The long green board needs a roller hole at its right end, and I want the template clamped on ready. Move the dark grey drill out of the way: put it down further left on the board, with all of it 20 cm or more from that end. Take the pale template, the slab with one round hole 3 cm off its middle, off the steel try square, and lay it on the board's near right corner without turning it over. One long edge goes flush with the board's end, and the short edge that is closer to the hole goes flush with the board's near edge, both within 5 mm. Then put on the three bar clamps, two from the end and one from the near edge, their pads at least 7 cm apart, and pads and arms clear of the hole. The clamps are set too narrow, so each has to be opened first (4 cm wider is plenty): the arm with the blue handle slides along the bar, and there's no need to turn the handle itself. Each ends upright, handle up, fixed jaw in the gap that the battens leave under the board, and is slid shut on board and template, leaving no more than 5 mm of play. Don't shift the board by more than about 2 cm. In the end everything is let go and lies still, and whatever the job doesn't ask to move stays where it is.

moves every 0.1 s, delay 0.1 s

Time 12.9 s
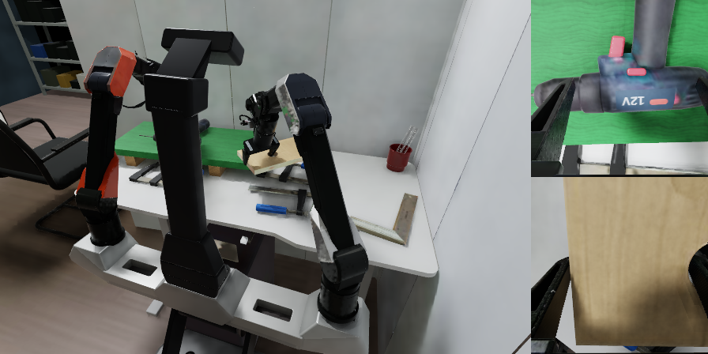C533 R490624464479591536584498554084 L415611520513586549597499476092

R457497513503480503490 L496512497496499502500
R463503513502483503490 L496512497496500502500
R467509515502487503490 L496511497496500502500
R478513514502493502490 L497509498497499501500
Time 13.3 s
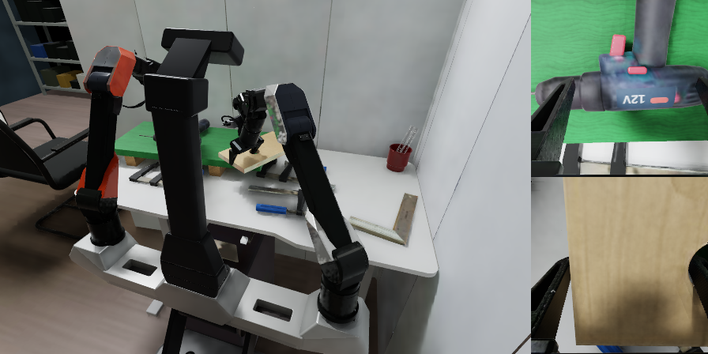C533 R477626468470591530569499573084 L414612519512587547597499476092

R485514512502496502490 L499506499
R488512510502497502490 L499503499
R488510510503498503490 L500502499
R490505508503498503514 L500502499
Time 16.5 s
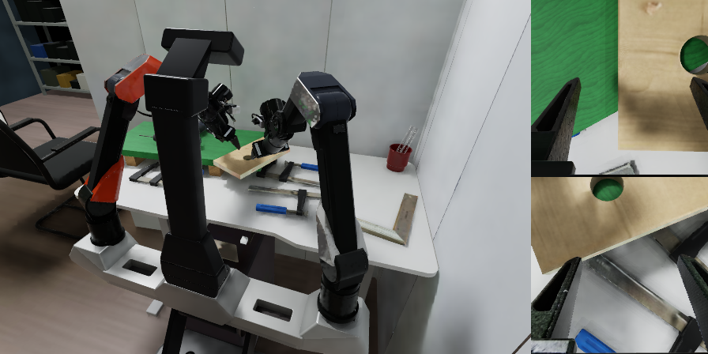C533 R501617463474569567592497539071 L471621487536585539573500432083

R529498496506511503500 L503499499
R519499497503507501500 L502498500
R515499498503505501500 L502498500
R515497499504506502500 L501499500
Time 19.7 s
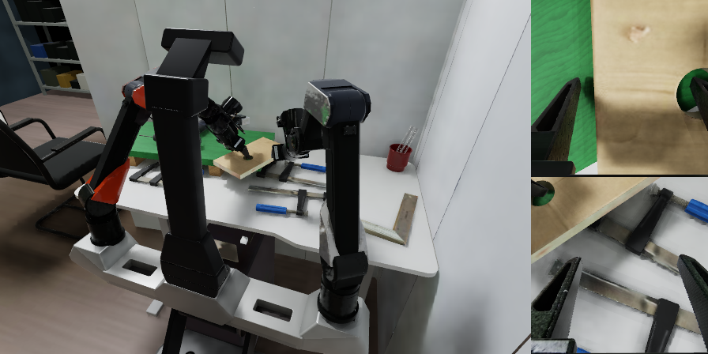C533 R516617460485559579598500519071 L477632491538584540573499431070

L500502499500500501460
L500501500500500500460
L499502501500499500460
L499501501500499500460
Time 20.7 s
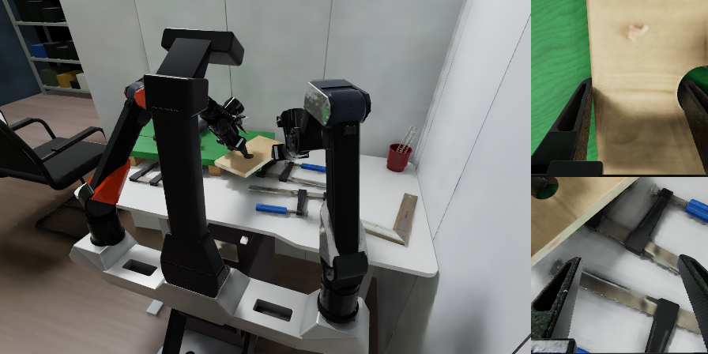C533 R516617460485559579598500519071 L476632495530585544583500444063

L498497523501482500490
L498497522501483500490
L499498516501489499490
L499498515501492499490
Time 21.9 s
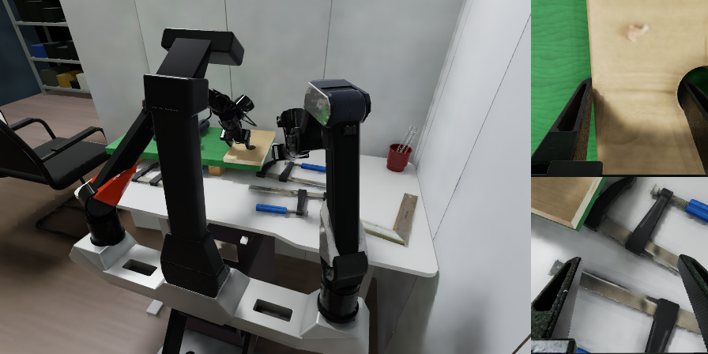C533 R516617460485559579598500519071 L475632506513584552597500475063

L497501506
L498500505
L498501505
L498501505
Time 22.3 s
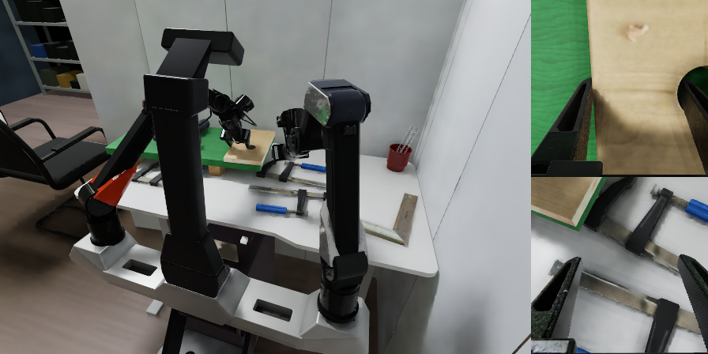C533 R516617460485559579598500519071 L475632507513584552597500476063

L497500504
L498501503
L498500503
L498500502
L498501502
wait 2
L498500502
L497499502
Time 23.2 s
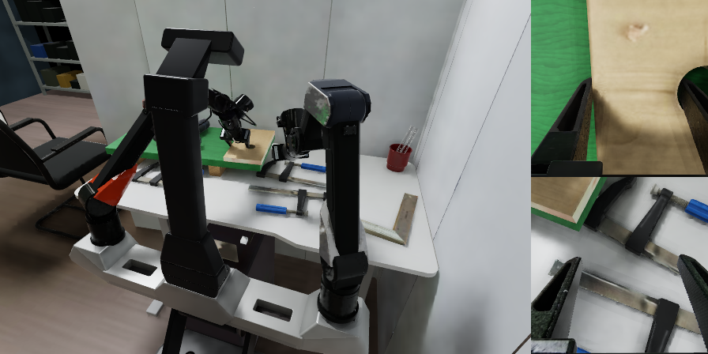C533 R516617460485559579598500519071 L475632508513584553597500476063

L496499502
L495499502
L496499502
L496499502
L496499502
L496499502
L496499502
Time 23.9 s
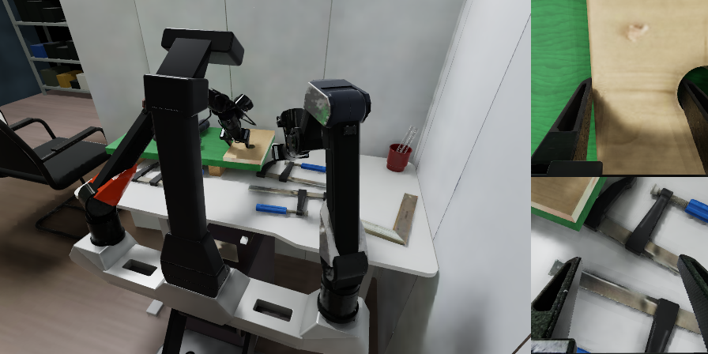C533 R516617460485559579598500519071 L474632508513584553597500476063

L497499501
L498499500
L498499500
L498499500
L498499500
L498499500
hold
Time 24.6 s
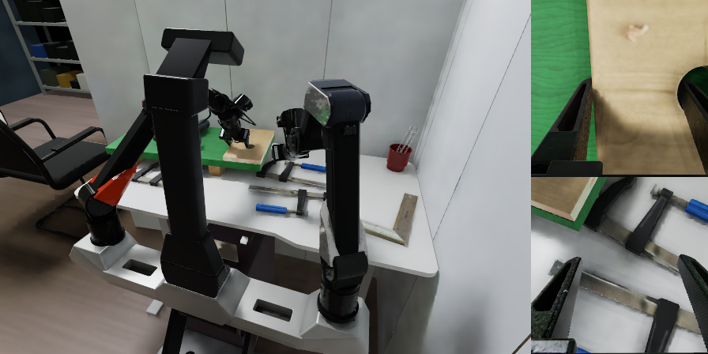C533 R516617460485559579598500519071 L474632509513584553597500476063

hold
hold
L502500499
L502500499
L502500499
L502500499
L502500499
L502499499
L502500499
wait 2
L502499499
L503499498500502499490
L503499498
L501500498
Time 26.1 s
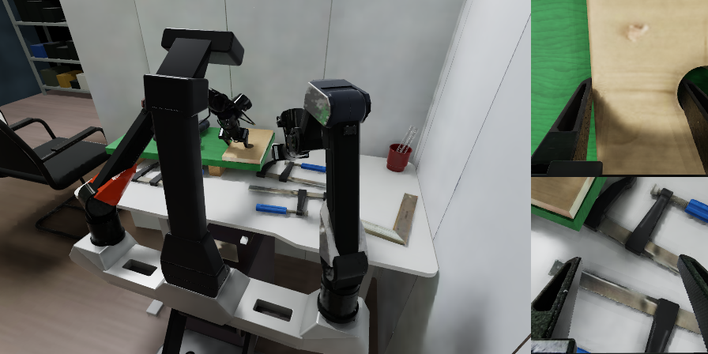C533 R516617460485559579598500519071 L473632509513584553597500476063

L501500499
hold
L502500498
L503500498
L503500498
L504501497500502500490
L504500497
L504500497
L503500497
L503500497
L503500497
L503500497
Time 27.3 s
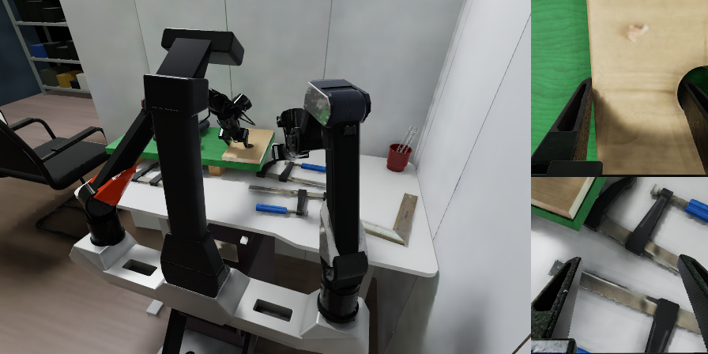C533 R516617460485559579598500519071 L473632509513584553597500476063

L503501497
L503500498
L502501499
hold
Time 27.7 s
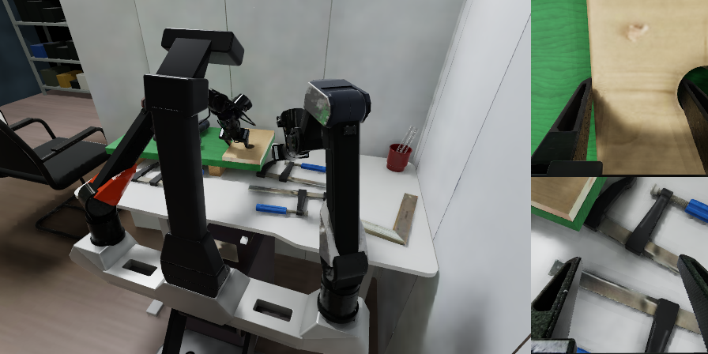C533 R516617460485559579598500519071 L474632508514584553597500475063

hold
hold
L500500500500500500519
L500499500500500500519
L500500500500499500516
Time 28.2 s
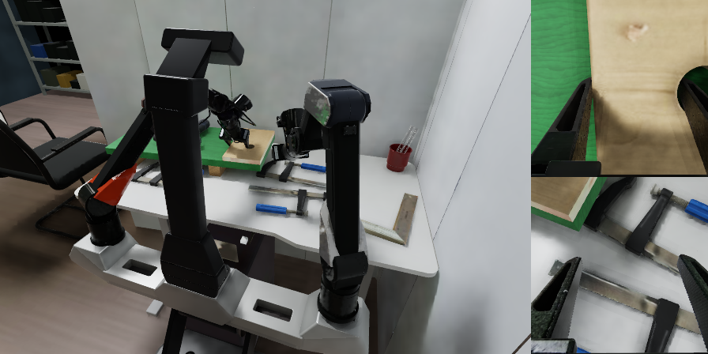C533 R516617460485559579598500519071 L474632508514584553597500474077

L499500502
L498500502
L498501501
L498501501
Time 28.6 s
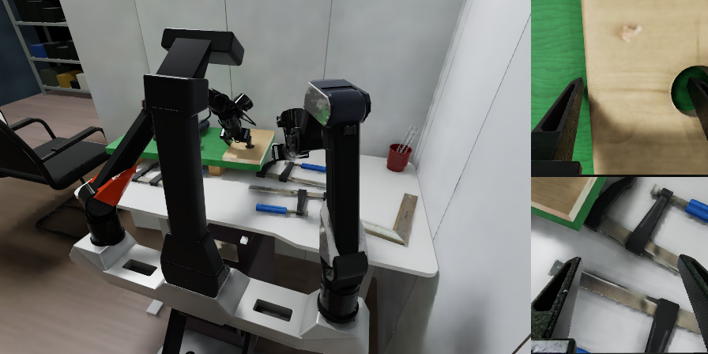C533 R516617460485559579598500519071 L475632508514584553597500474078

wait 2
L499492496
L498483492
L496474489
L497468488
L488476486499501500500
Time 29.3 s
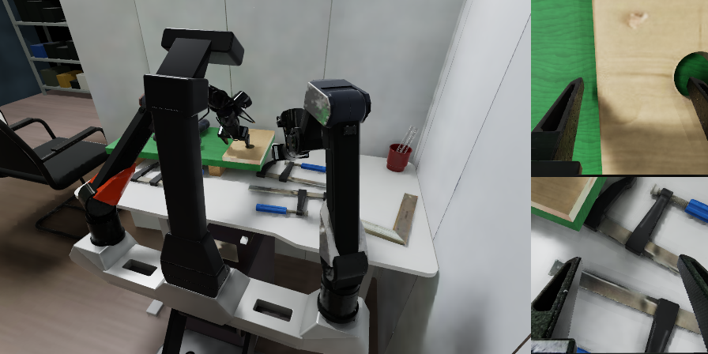C533 R516617460485559579598500519071 L473626505513584552597500475078

L479486486496501501500
L469496485493501502500
L464498485493501503500
L460499486493500503500
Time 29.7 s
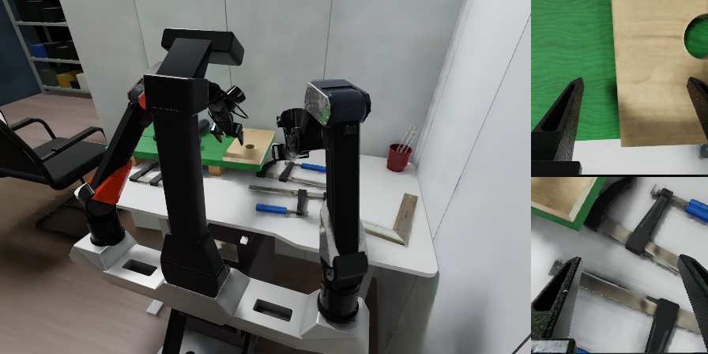C533 R516617460485559579598500519071 L464624498512589545596501473078

L474497491496500501500
R502503504499502501476 L474497491496500502500
R503506508498504501476 L470500487494501502500
R504508511498506501486 L463501485492500503500
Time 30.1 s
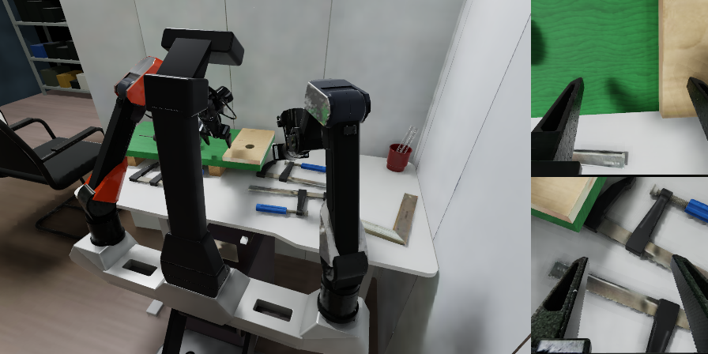C533 R516617462487559579599501516049 L454625494510592537596502471079

R502507508498504500500 L470499490494499502500
R503509511497506500500 L472498490495500502500
R504512515496508501500 L468500487494501502500
R504515518495509502500 L461502484492500503500
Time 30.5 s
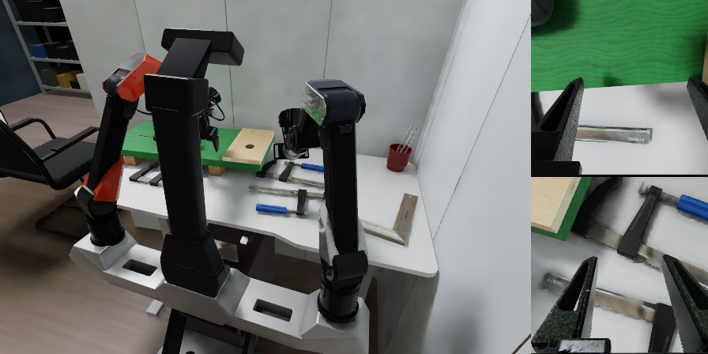C533 R518620466494562578600502506047 L442626489506596529595503470079

R502512513496507501500 L471500490495499502500
R502511514497507501500 L472502491495499502467
R503513516496508501500 L468505490493501502467
R504516519495509501500 L461507488492500503478
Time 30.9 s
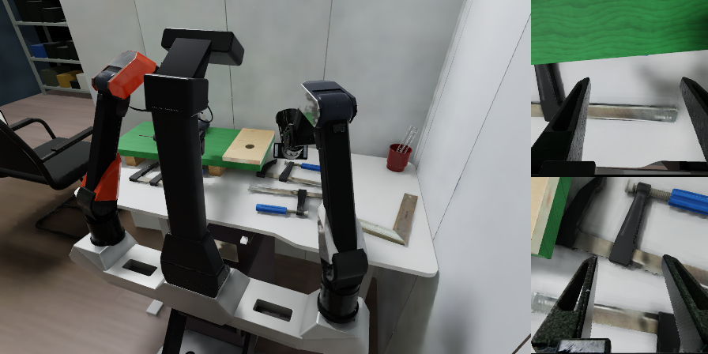C533 R520625471501566575600504494047 L431628485503598520595503468051

R502513514497506501500 L471504492495499502495
R502512515497507501500 L472506494495499502500
R503514517496509501500 L468510495493500503500
R503516520496509501500 L463513494492499503500
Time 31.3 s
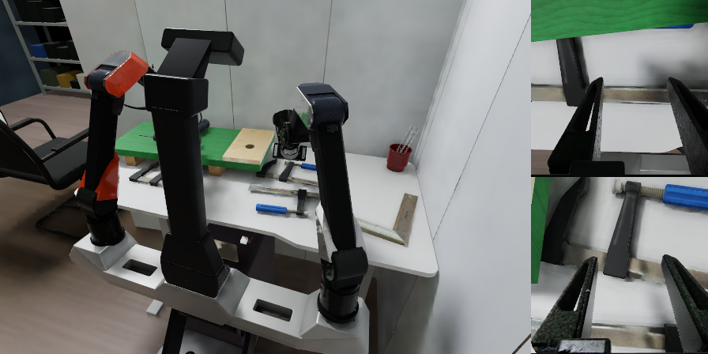C533 R522629477509570571598505483047 L419630483499599512594505468048

R502514515496506501500 L472511495494499502500
R501511513497505500500 L476511496494499502500
R502509512498506500500 L479510497495500502500
R501509512498505501500 L480510497495499502500
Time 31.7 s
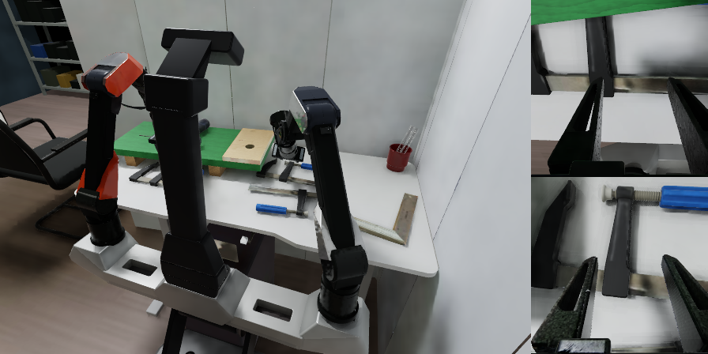C533 R523634483514573567596505474047 L409634482496600505594505467048

R500509509498504501500 L484508497496500501500
R501507508499503500500 L487507497497500501500
R501506506499503500500 L489506497497499501500
R500505505498503500500 L491505498
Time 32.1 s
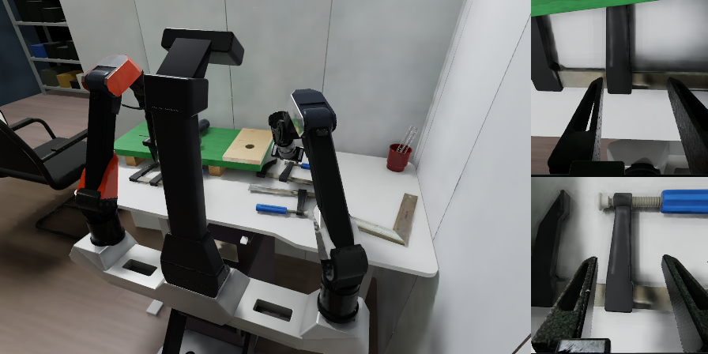C533 R523636486517574565595505469047 L404637482495600501594505467048

R500505505 L491505498498500501500
R500504505499502501500 L492504498
R500505504 L492504498498500501500
R501504503 L494504498
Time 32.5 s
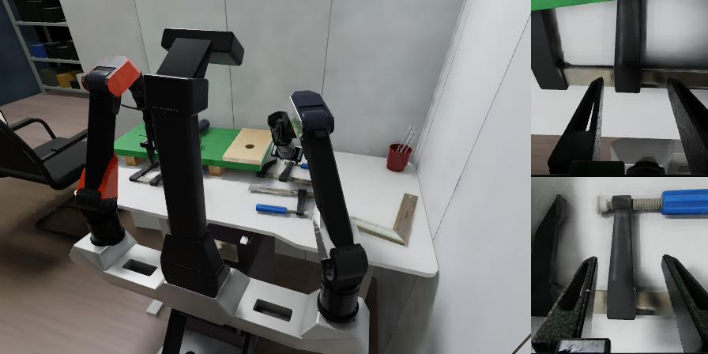C533 R523638487518576563594506466047 L402638481494600499594505467048

R501502502 L496503499
L498501499
L498501499
hold
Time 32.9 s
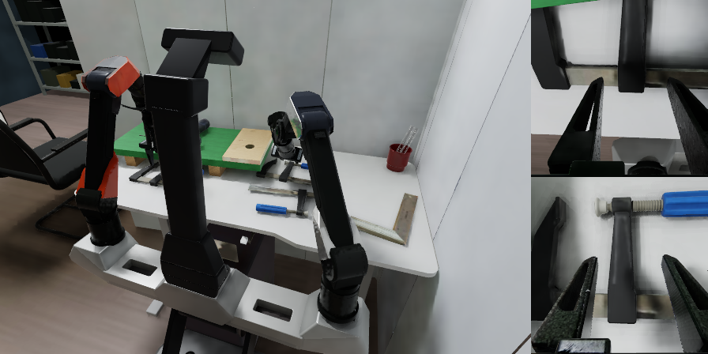C533 R523638488518576563594506466047 L401638481494600498594505467048

hold
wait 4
R498510500500501500500
R496520500
R494529500
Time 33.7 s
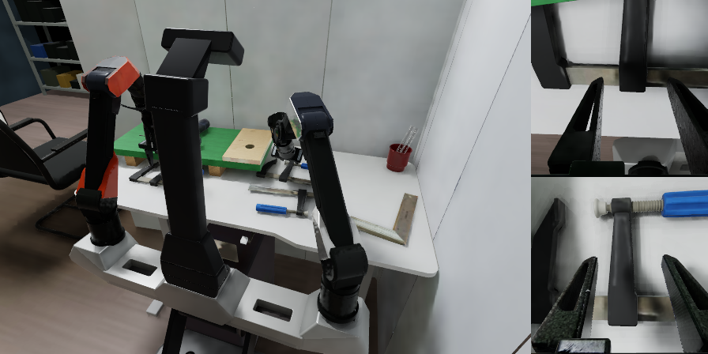C533 R523640488519575563593506465047 L401639481494600498594505467048

R493532499498501499500
R492525499
R492517499
R495507501501499500460
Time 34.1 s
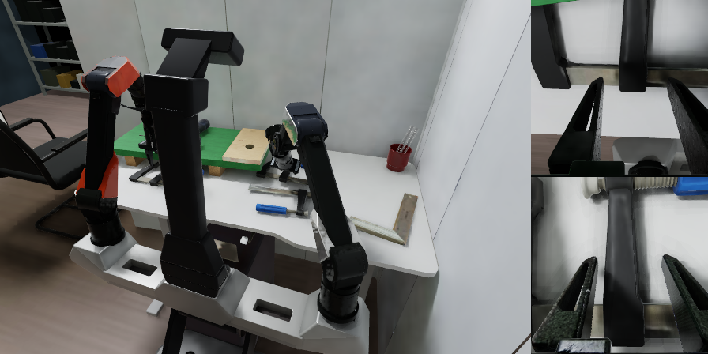C533 R522651488520576561593505463047 L401639481494600498594505467048

R496502500501499500460
R497501499500499500468
R499501498499500500477
R499501498499500500476
